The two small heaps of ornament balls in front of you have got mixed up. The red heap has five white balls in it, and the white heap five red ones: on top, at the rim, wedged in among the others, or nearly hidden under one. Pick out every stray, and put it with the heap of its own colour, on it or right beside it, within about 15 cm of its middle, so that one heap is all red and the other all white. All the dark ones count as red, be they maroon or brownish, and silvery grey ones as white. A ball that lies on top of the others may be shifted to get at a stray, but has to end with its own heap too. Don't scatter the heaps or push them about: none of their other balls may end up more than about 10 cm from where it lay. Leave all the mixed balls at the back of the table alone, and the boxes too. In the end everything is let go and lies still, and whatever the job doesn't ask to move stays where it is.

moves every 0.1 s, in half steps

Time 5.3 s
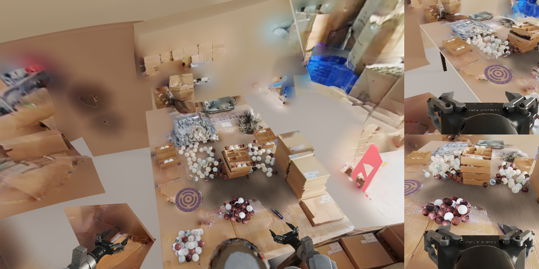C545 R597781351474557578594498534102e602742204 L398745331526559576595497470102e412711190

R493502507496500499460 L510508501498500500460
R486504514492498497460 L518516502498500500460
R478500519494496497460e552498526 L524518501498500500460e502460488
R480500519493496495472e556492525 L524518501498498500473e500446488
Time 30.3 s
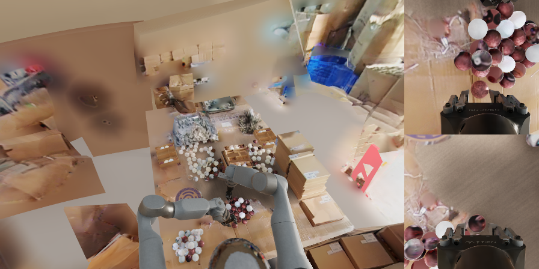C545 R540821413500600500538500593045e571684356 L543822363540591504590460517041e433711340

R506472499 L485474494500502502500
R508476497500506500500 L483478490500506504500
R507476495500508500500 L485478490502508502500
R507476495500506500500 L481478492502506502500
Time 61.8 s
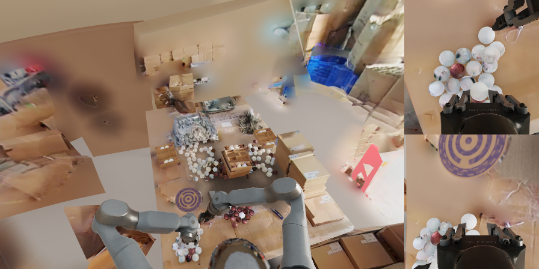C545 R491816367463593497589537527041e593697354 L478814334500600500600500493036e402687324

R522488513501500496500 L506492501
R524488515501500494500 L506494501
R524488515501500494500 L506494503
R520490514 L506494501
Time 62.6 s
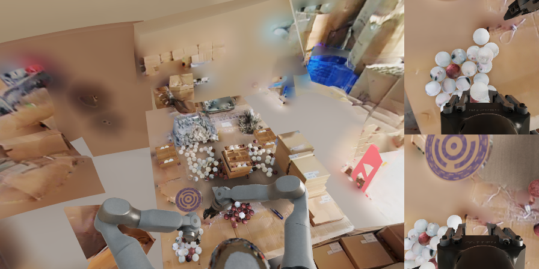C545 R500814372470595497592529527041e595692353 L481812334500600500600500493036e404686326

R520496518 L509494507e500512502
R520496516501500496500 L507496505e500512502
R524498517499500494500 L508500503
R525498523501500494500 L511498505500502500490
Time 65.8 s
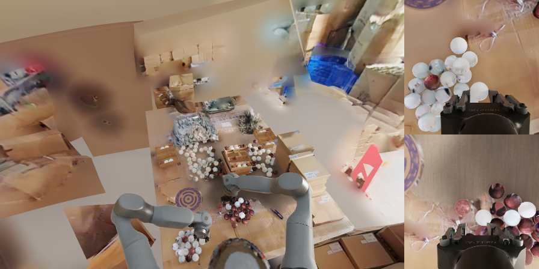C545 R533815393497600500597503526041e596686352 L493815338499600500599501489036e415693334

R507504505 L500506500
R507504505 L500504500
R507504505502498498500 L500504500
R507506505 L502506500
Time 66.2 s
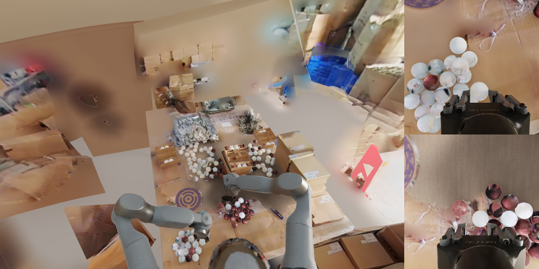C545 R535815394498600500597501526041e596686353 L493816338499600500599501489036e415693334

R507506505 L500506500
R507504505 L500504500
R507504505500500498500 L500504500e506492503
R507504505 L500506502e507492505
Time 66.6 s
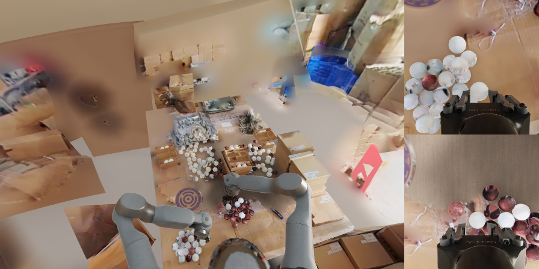C545 R537816395499600501597500526041e596687353 L493817338499600500599501489036e416693334

R504504503 L500504502
hold
hold
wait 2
R500506500 L500504500
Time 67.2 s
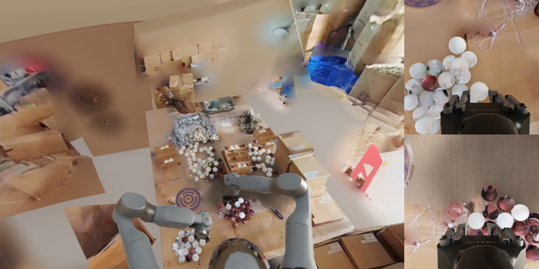C545 R537817395500600501597500526041e596687353 L493818338499600500599501489036e417693335

R500512500 L500508500
R500514498 L500510502
R500512498 L500508502
R500510500 L500506500
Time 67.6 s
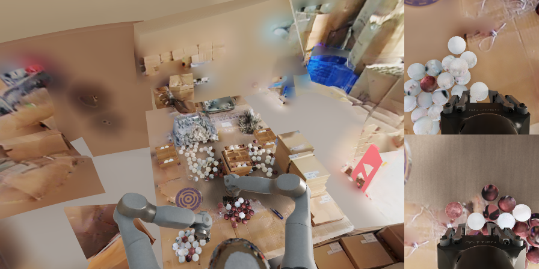C545 R537819395500600500596500526041e596689353 L493819338499600500599501489036e417694335

R498510500 L500506500
R498510500e486496504 L500508500
R498510500e486496504 L500508500
R500506504 L500508500
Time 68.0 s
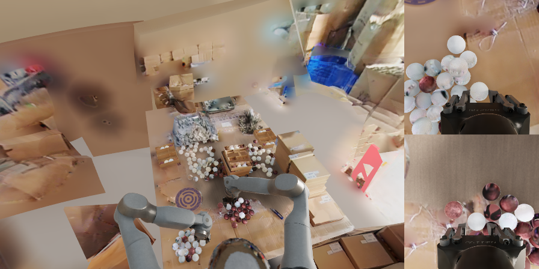C545 R537821395500600500596500526041e594689353 L494821338499600500599501489036e418694335

R499502504 L500504502
R500506500 L498504502e506490503
R500508500 L500506500e507490505
R498510500 L498506502
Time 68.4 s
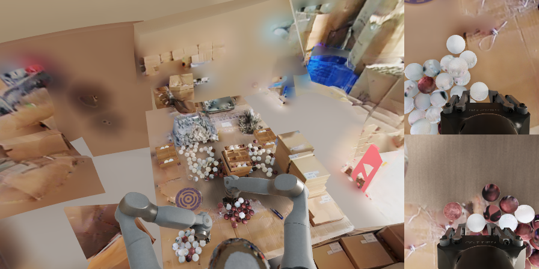C545 R537823395500600500597500526041e594690353 L494822338499600500599501489036e419694336

R498510500 L500506502
R498510500 L500506500
R500506500 L500504500
hold
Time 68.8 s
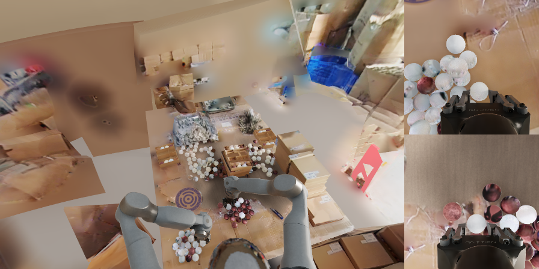C545 R537824395500600500597500526041e593691354 L493823338499600500599501489036e419694336

Re492494501
Re492494501
R499498504
R498498502
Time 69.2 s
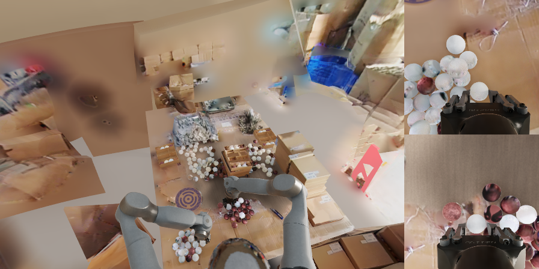C545 R537824395500600500596500526041e593690354 L493823338499600500599501489036e419694336

hold
hold
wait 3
R500500500500500500484 L500500500500502500514
R500500500500500500484 L500500500500502500505
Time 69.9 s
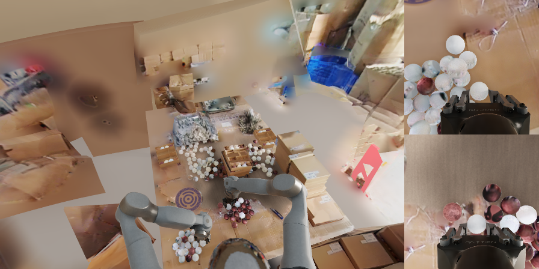C545 R537824395500600500596500526037e593690354 L494823338499600500599501488041e419694336

R500500500500500500488
R500498500500502500489
R500486500500502500489 L500494500
R500476500 L498490500
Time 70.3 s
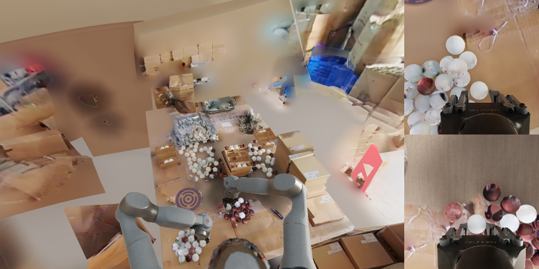C545 R537823395500600500597500526037e593689354 L493822338499600500599501488041e419694336

R500470502 L498486498
R498470498 L500488498
R496470497500500502490 L500490498
R495470493499500504490 L498490496
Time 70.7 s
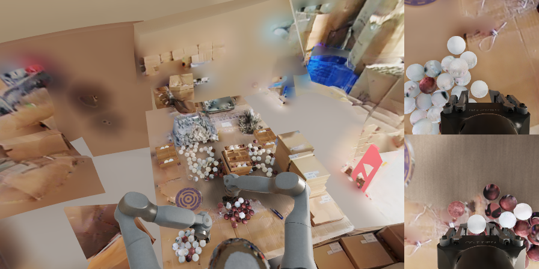C545 R536817394499600500597501526037e594685353 L493820338499600500599501488041e418693336

R497470492499500504490 L498488496
R498476496 L500490498
R491480491500500504490 L498492498
R488482483501500506490 L496490497
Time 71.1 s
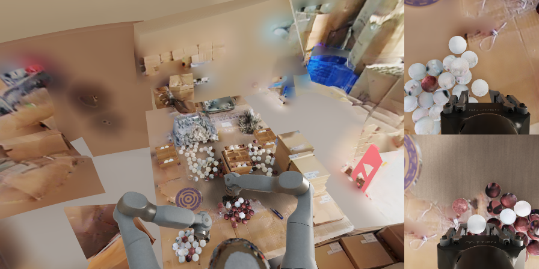C545 R535812392496600500596503526037e597682352 L493819338499600500599501488041e417692335

R486480482499500506490 L496488497
R486480482499500506490 L498488496
R488484487 L498492496
R486490482499500506490 L495492495
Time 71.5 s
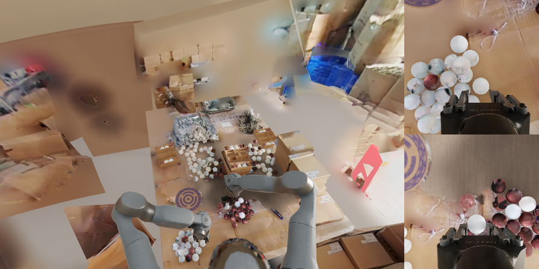C545 R532809389493600500596507526037e599680351 L492817337499600500599501488041e416690335

R483494480499500506490e519508494 L493490493500502500500
R483496478501500506490e519510494 L491490493500504500500
R481498474499500506490 L491492493500506500500
R485498476 L493494495
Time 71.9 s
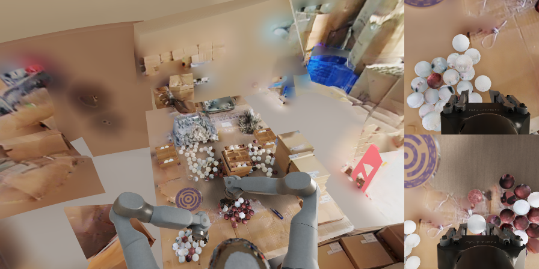C545 R529808385489599500596511527037e602681350 L491816336499600500599501486041e415689334

R485500480499500504490 L493494493500504500500
R483502478501500506490 L491494493500506500500
R483502474499500506490 L491494491498506500500
R482502472499500506490 L491494491500506500500
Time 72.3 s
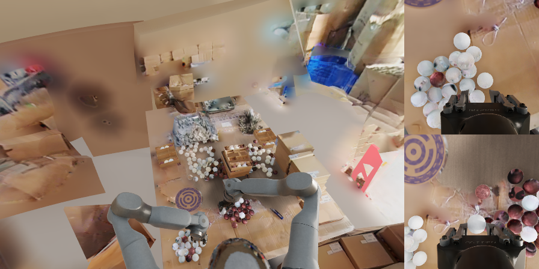C545 R525808381485599500595514527037e603681350 L489815335499600500598501482041e413688333

R483502478e516518496 L491496493e487500492
R485504478499500504490e516520496 L491498491498504498500
R481504474497500506490 L491498491498506500500
R483502476499500506490 L491498493500506500500
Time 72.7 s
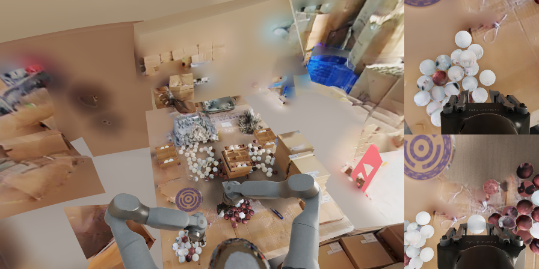C545 R522809376482598499595518527037e605684349 L487814334499600500598501479041e411688331

R481502476499500506490 L491496491500506500500
R485502478 L491498493500506500500
R485502478499500506490 L493498493500506500500
R483502476499500506490 L491498491500506500500
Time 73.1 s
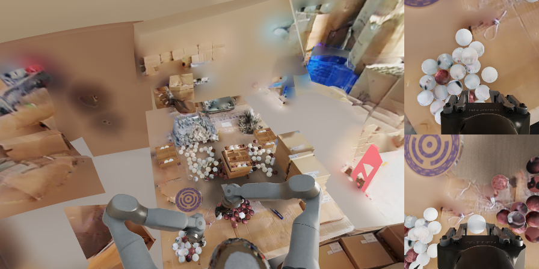C545 R518809372478598499594521527037e606685349 L485814333499600500597501475041e410687330

R483504474499500506490 L491498491
R481502474 L491500491500506500500
R487502477499500504490 L491500493500506500500
R485502478499500506490e512518497 L491498491500506500500
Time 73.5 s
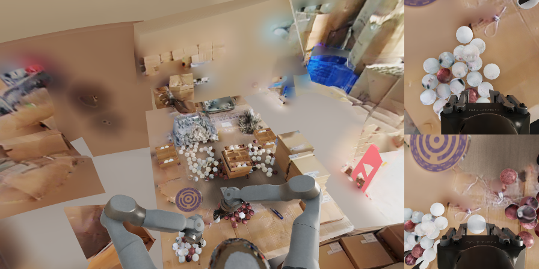C545 R515809368475597499593525527037e606686349 L483814332499600500596501471041e408687329

R483504476e512520497 L491498491
R482504472499502504490 L491500491500506498500
R481502474499500506490 L491500491500506498500e498486498
R485502478 L491500491498504500500e502484502
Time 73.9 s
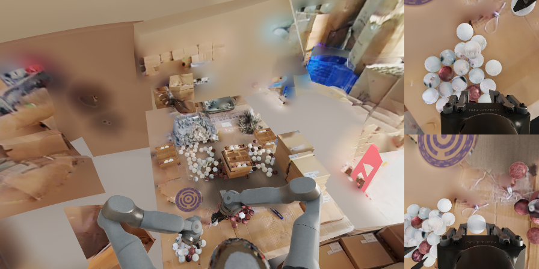C545 R511810363472596498592528527037e607689348 L481814330500600500595500468041e407685328

R485502480499500504490 L493500493500506502500
R483502476499500506490 L491502493500506500500
R481504474499500506490 L491502491500506500500
R483504474499500506490 L489502493500506500500
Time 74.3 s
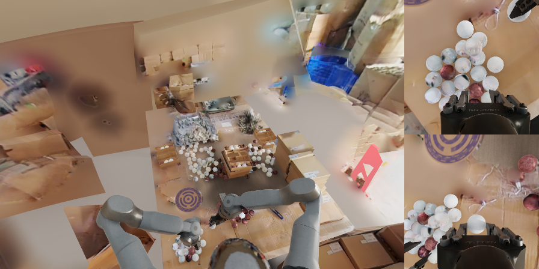C545 R508810359468595498591531527037e608690348 L480815329499600500593501464041e407684327

R485502480 L493500493
R487504479499500504490 L493502493
R485506480499500504490 L495506495500502500500
R485506478499500504490 L495506495e507492505
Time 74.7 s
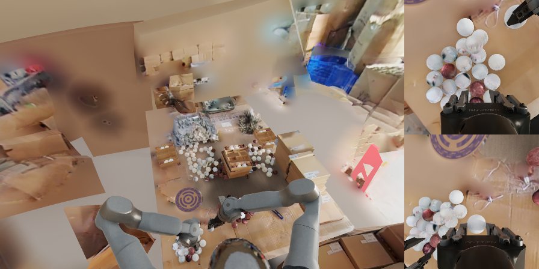C545 R505811355465594498590534527037e608692348 L478816328500600500593501463041e406684327

R486506482499500504490 L497506494e509490505
R488506483499500504490 L496504499500502500500
R488506485 L496504497
R490504485500500504490e490494503 L496504497
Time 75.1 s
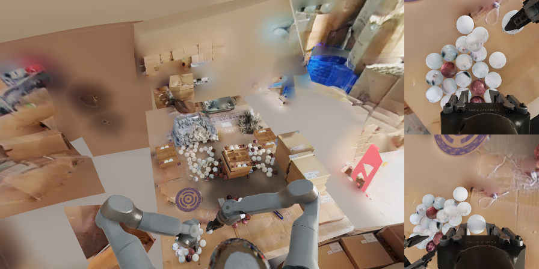C545 R502812352462593497589537527037e607694349 L478817328500600500592501462041e407683327

R492506487e490494503
R499510492
R495508495 Le507492505
R495510495498500502490 Le509490505
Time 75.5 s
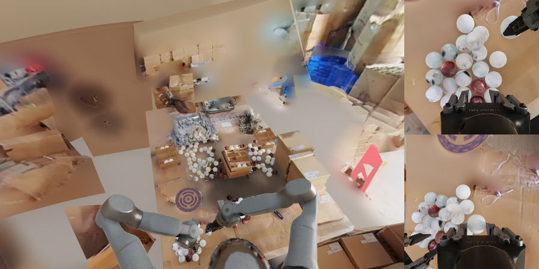C545 R501813351461592498588538527037e606693349 L477817328500600500592500462041e407683328

R497510494
R501512496
R500510496e490496503
R498510496e489494505
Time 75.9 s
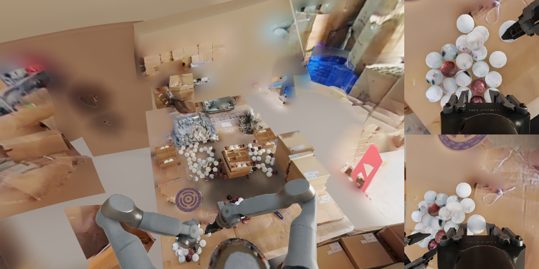C545 R501815349461592497588539527037e605694350 L477817327500600500592500462041e407683328

R498508496500500502490
R498508498
R500512496
R500512496
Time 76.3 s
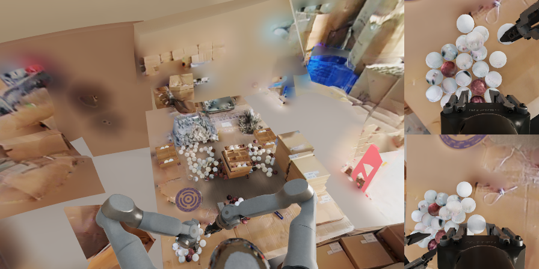C545 R500816349460591497588540527037e604694350 L477817327500600500592500462041e408682328

R498510496e489496505
R500506496e490492503
R502502502
hold
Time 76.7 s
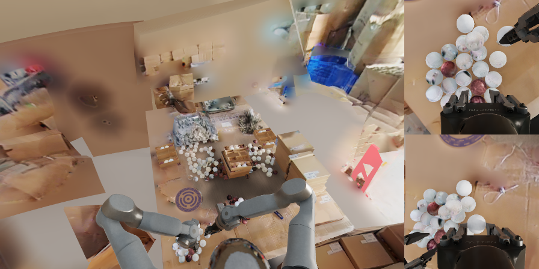C545 R500817348460591497588540527037e602694351 L477817327500600500592500462041e408682328

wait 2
R496504502 L500506500500502500500
R494508503 L502512500
R492512499 L500514500500502500500
R492510499 L498512502
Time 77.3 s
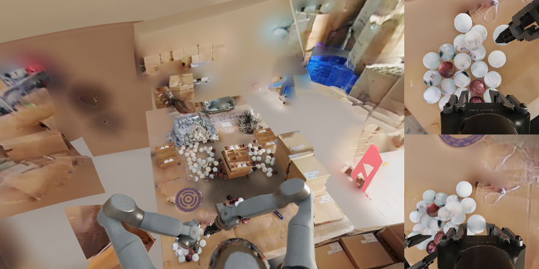C545 R499818349460592497588539527037e601695351 L478819327500600500592500460041e409683329

R496510499 L498512502
R498510500 L498512502e513498508
R498512498e488496503 L498512502e513496510
R500512498e488496503 L497510504
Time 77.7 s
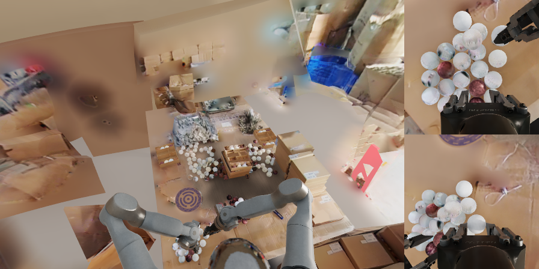C545 R498820348460591497588540527037e600695352 L478821327500600500592500460041e410683330

R502512502 L499510504
R500508504 L498508502
R500508500 L498508502
R500510498 L498510502
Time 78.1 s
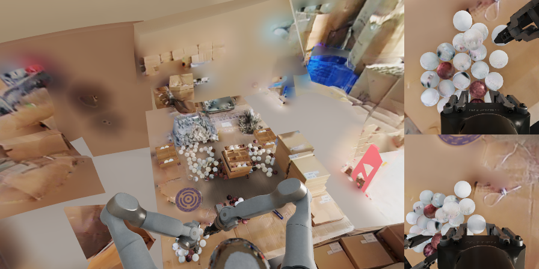C545 R498822349460591497588539527037e599696352 L478822327500600500592500460041e411684331

R500512498 L498512502e515498510
R500512498 L498512502e517496510
R500512498e488496503 L497510504
R502510498e490494503 L499506504
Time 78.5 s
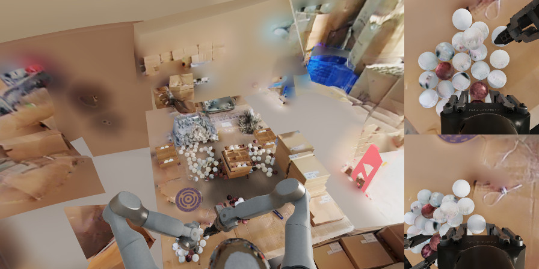C545 R498824348460591497588540527037e597696352 L478824327500600500592500460041e413684332

R502504500 L498504502
hold
hold
hold
R500500502500500502514 L498502502500502500484
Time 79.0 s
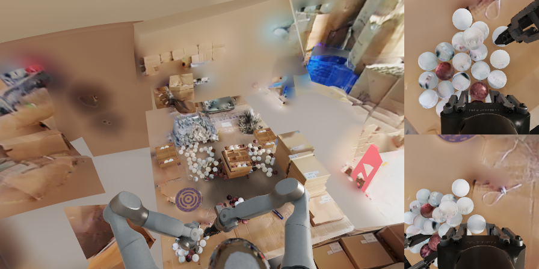C545 R498824348459591497588540527037e597696352 L478824327500600500592500460039e413684332

R500498502500500502505 L500500502500502500484
L498500500500500500489
L498500500500500500489
R506490499 L500488502500500500489e508482503
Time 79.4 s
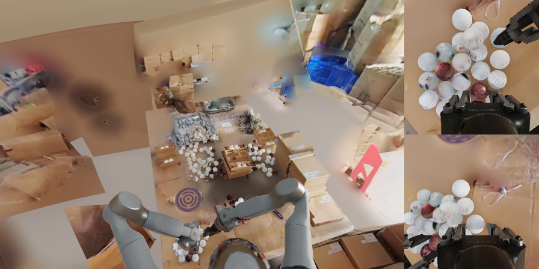C545 R498824349459591497588540527041e598696352 L477824327500600500592500460037e413683332

R510480501 L502476502e506474501
R512474500 L506468503
R508480499 L506476499
R510482501 L511478505
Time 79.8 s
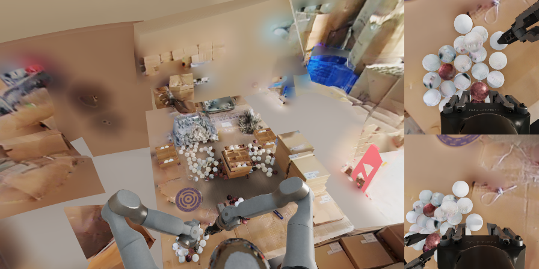C545 R500820349459591497588540527041e600692351 L478820328500600500592500460036e413679331

R514480502500500498500 L515478506500504498490
R519478506500500496500 L517474510501504496490
R517478506 L517474508501504496490
R517480506502500498500 L517476506501504496490
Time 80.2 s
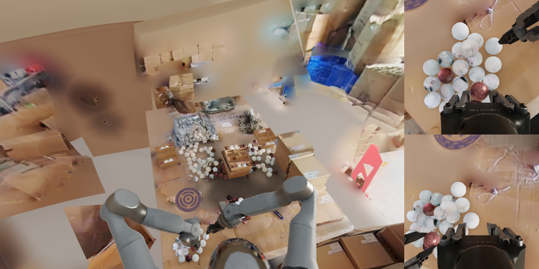C545 R504816350461592497588538527041e603689350 L481815330502600501591499458036e413676331

R519486508501500496500 L521482509501504494490e493498495
R521490507499500494500 L524486513501504494490e496502497
R524492511e523504491 L526488517501504494490
R524494515501500496500e527508489 L526490517501504496490
